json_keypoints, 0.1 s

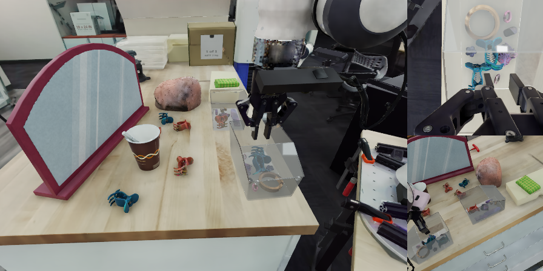R 393 215 118, 1 0 -100, 75 66 0, 27. Camera 271 629 393, 48 -67 -56, -82 -57 -1
{"arm": {"points": [392.3, 215.6, 237.9, 375.5, 199.7, 117.9, 410.8, 230.3, 118.0]}}

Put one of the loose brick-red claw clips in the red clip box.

{"arm": {"points": [411.5, 233.0, 275.1, 396.5, 214.4, 154.9, 433.6, 246.7, 155.4]}}
